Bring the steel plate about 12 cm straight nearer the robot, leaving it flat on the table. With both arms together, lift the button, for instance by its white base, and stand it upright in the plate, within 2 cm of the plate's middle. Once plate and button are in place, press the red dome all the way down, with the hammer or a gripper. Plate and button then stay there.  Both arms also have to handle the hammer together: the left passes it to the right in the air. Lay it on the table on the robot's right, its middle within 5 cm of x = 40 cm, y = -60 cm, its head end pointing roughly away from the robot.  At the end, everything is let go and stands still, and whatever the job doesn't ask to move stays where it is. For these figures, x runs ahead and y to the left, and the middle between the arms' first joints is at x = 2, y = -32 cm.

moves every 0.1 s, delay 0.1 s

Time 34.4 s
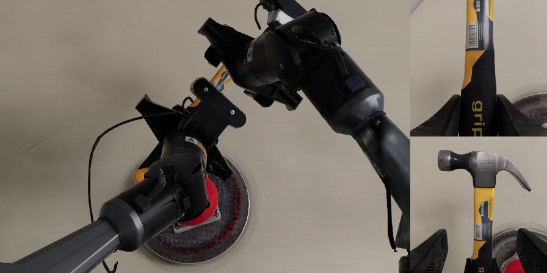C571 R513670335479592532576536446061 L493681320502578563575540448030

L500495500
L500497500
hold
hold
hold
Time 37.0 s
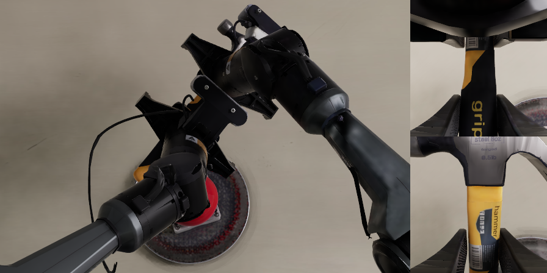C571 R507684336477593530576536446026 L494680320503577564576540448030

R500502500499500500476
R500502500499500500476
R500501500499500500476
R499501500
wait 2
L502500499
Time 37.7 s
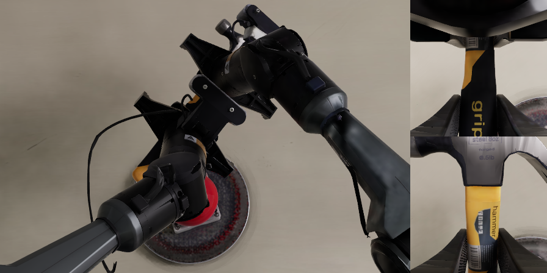C571 R506684336477593530576536446025 L493680320502577564576540449030

L502500499
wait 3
L502500499500501499537
L502500499500500499537
L501500500500500500530
R499489503503500502490 L495508500498498502510
R497483505505500503490 L493512500497498502500
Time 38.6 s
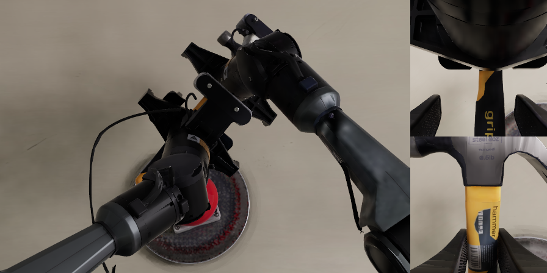C571 R507690335480595524576531443025 L496676320506575566576540448065

R497484505505500503490 L493511500497498502500
R497486505505500502490 L494510499497498502500
R498491503503500501490 L494496492499499501500
R499496502 L495479485501500500500
L496476485
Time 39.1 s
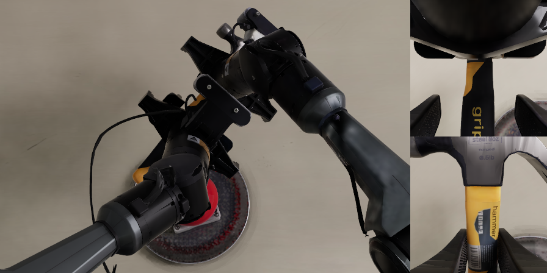C571 R507686336478593528575535444025 L495677320505576565576539448065

L492470482502501498500
L488469478501501496500
L484466475501501495500
L488475481501500496500
R510499499500498500490 L482480482500500494500
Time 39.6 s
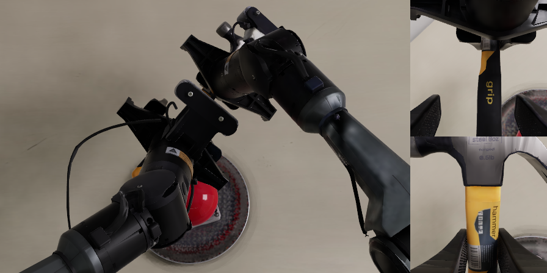C571 R506686336477593528575535444025 L491664312509574567578537449065

R520498499500497499490 L475484481500499492500
R527498498500495499490 L469482478500499489500
R524499499500496499490 L478485485500499491500
R529499498500495499490 L481486486500499491500
R536499496499494499490 L480486486500499491500
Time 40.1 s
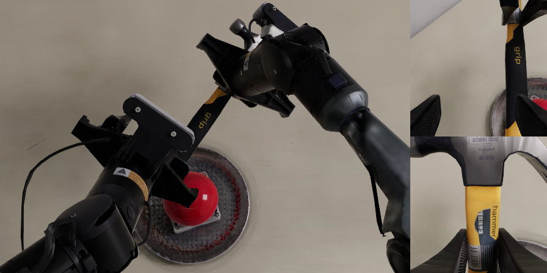C571 R513684336477593528578535448025 L481658305514573567583528451065

R542498496499493499490 L477485485501499491500
R546500496499492498490 L485489490501500494500
R547502495498491497490 L494494495501501496500
R545505493497490496490 L500498498
R545508492497490495490 L501498499
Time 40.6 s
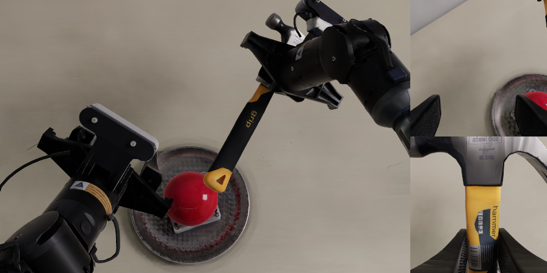C571 R530681337476593527583534456025 L474654301519572567585522453065

R544510492497489494490 L501498499
R544512492496489494490 L501498499
R544515492496488493490
R544517491496487493490
R542519490495487493490
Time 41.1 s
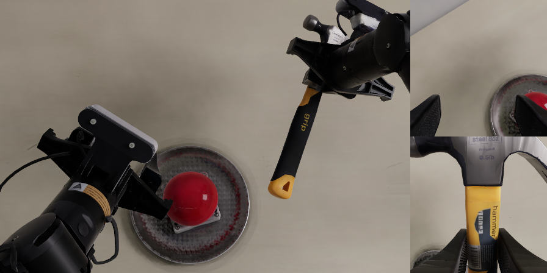C571 R548683337480595524591527468025 L474654301520571567585521452065

R541526490494487491490
R539533490492487489490
R535536490491487490490
R532542488489487489490
R530544489489487488490
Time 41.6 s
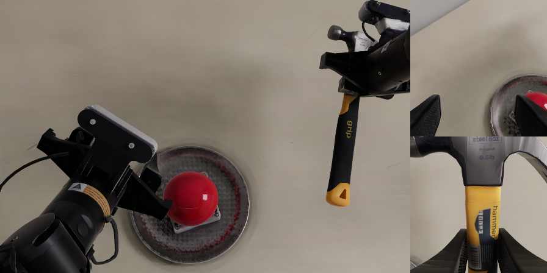C571 R562690337487597518597516482025 L474654300521571568585521452065

R525540489490489489490
R523542490490490489490
R522541491491491490490
R519537492493493492490
R515534492494494494490
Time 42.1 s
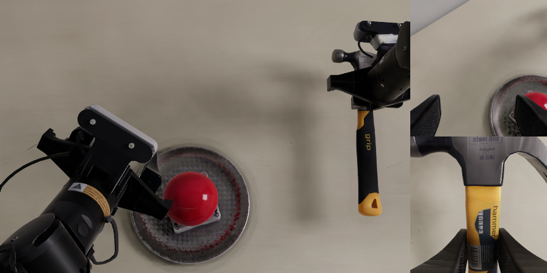C571 R570703336499600509600502494025 L474654300521571568585521452065

R511531491495496496490
R509529490494497497490
R507523489494498498490
R506521488494498498490
R506520488495498498490
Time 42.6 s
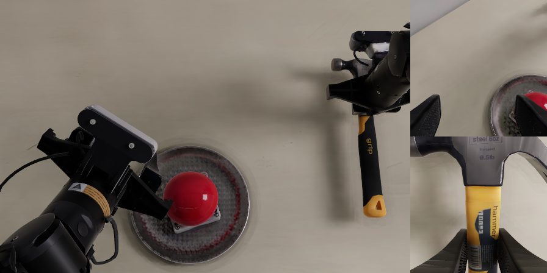C571 R572711337502600509600498497025 L474654300521571568585521452065

R506521488495498499490
R505521488495498499490
R505521488494498499490
R505521488494499499490
R505519488495499499490
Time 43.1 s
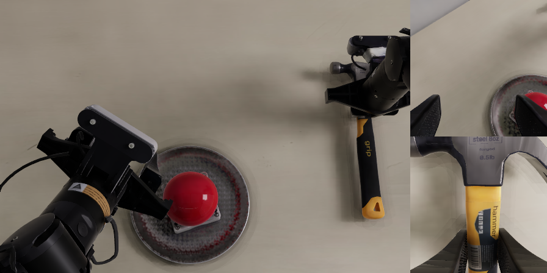C571 R573714337503600509600497498025 L474654300521571568585521452065

R505515488495499499490
R505512488495499499490
R505511487494499499490
R505512487494499499490
R505511487494499499490
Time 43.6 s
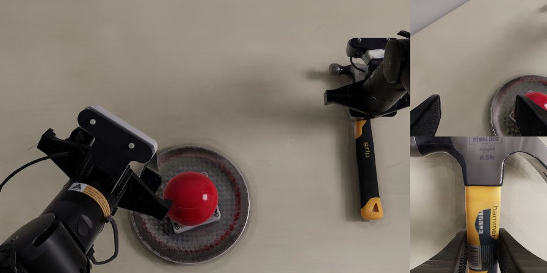C571 R573716337503600509600497498025 L474654300521571568585521452065

R504510489495499499490
R503506492497499499490
R502503495
R501502496
R500502497
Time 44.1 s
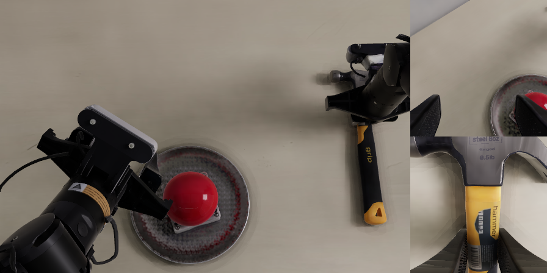C571 R574718335504600506600496499025 L474654300521571568585521452065

R500502497
R500501497
R500501497
R500501498
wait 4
R500501499499500500536
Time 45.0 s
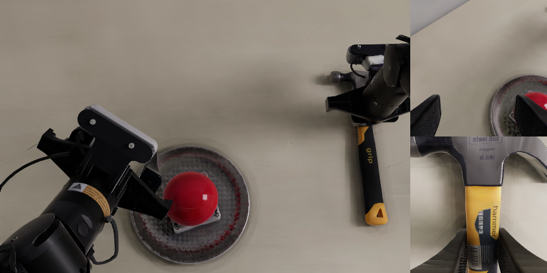C571 R574718335504600506600496499025 L474654300521571568585521452065

R500501499499500500536
R500500500500500500528
R499500503501500500508
R499500504
R499500504
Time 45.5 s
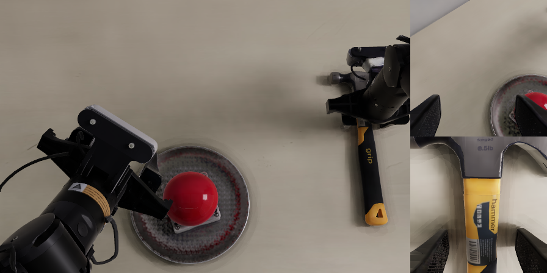C571 R574718333504600504600496499059 L474654300521571568585521452065

R499500503
R499487503503500500500
R499475503505500500500
R499459498508500500500
R500448493510500500500
R499446484512500500500
R499447478513500500500
R499455477512500500500
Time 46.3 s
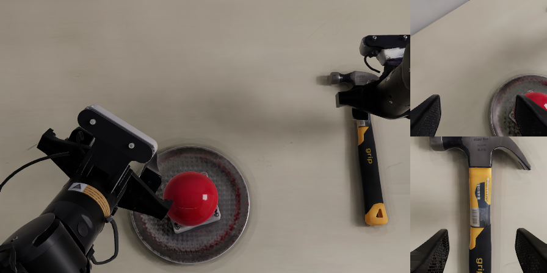C571 R574701331503599516600497499059 L474654300521571568585521452065

R499462481512499500500
R499477490508499499500
R499488496505499499500
R499495500
R499497501
